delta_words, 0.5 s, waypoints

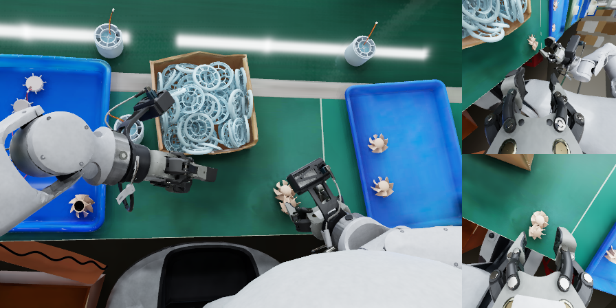R 292 801 75, -25 86 45, 87 0 49, 56. L 78 689 102, 84 54 -4, 54 -84 -3, 45. Camera 863, 18 96 20, 98 -19 0

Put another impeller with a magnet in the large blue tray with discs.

R left 9 down 1 near 7 cw 1 open 1 L right 0 open 1
